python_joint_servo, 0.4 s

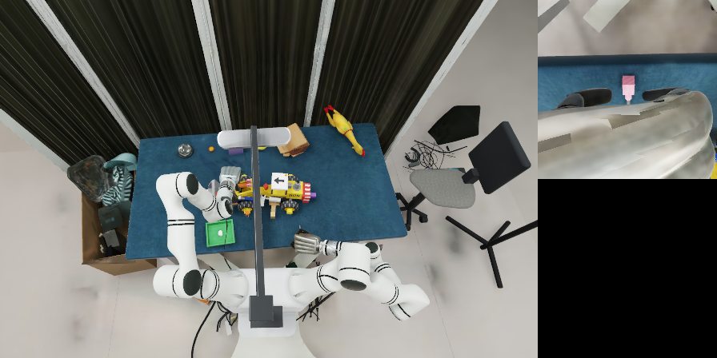R joints -20 -100 60 -97 119 55 25, 216 -156 41, 39 0 -92, 0 100 0, 35, tips -7 88 126, -20 119 149, -18 82 83, -33 77 73, -53 77 67. L joints -100 -77 8 -107 -18 57 27, 442 101 135, -5 -29 -96, 100 1 -6, 13, tips -6 97 131, 14 109 156, 19 77 104, 39 77 99, 54 76 80. Camera -154 7 1356, 45 -3 -89, -6 -100 0
right.servo_j([-0.355, -1.749, 1.044, -1.699, 2.085, 0.955, 0.432])
right.gripper.move(0.035)
right.move_thumb(-0.007, 0.088, 0.126)
right.move_index(-0.020, 0.119, 0.149)
right.move_middle(-0.018, 0.082, 0.083)
right.move_ring(-0.033, 0.077, 0.073)
right.move_little(-0.053, 0.077, 0.067)
left.servo_j([-1.753, -1.340, 0.140, -1.863, -0.316, 1.001, 0.472])
left.gripper.move(0.013)
left.move_thumb(-0.006, 0.097, 0.131)
left.move_index(0.014, 0.109, 0.156)
left.move_middle(0.019, 0.077, 0.104)
left.move_ring(0.039, 0.077, 0.099)
left.move_little(0.054, 0.076, 0.080)

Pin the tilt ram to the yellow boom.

right.move_thumb(-0.007, 0.089, 0.125)
right.move_index(-0.020, 0.118, 0.149)
left.servo_j([-1.642, -1.293, 0.119, -1.899, -0.150, 0.998, 0.382])
left.gripper.move(0.000)
